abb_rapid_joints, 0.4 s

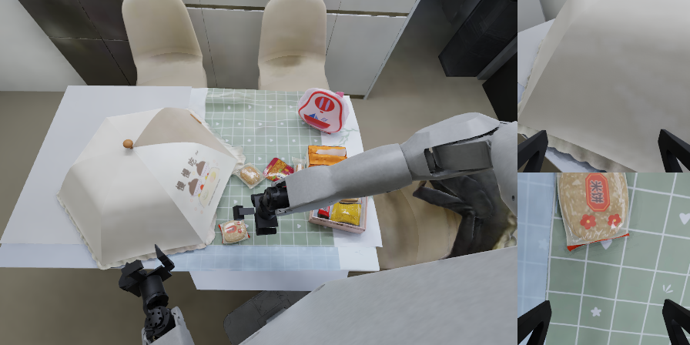R joints -35 -45 89 96 -39 -44 1, 382 -105 96, 13 23 -97, 91 -42 3, 89. L joints -27 5 1 -97 6 0 -1, 449 260 170, 94 2 -34, 2 -100 0, 89. Torso joints -42. Base. Head -32 64. Camera 181 20 964, 37 -23 -90, -53 -85 0
T_ROB_R: MoveAbsJ [-35.1,-45.2,88.7,95.6,-39.4,-44.5,1.2], vmax, fine, tool0;
T_ROB_R: g_MoveTo 88.9;
T_ROB_L: MoveAbsJ [-26.9,5.1,0.6,-96.8,5.5,0.0,-1.3], vmax, fine, tool0;
T_ROB_L: g_MoveTo 88.9;
Set_torso [-42.4];
Set_base [0.0,0.0,0.0];
Set_head [-31.7,64.3];

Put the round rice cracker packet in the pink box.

T_ROB_R: MoveAbsJ [-38.5,-39.1,91.3,91.5,-39.3,-43.9,3.7], vmax, fine, tool0;
T_ROB_R: g_MoveTo 89.5;
Set_base [-0.2,0.0,0.0];
Set_head [-31.5,64.4];
